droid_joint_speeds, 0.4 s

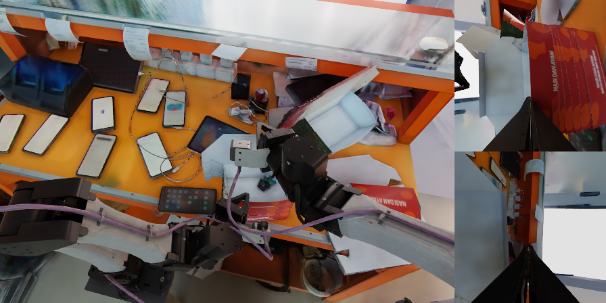R joints 57 89 59 20 25 -82, 321 53 300, 84 52 -17, 17 3 98, 0. L joints -75 75 19 30 -55 64, 208 62 158, 92 -30 -25, -27 0 -96, 0. Camera -97 37 812, 54 12 -83, 22 -97 0

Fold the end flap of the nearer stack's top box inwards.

[-0.01, 0.04, -0.02, 0.04, -0.01, 0.01, 1.00, 0.00, 0.00, 0.00, 0.00, 0.00, 0.00, 1.00]
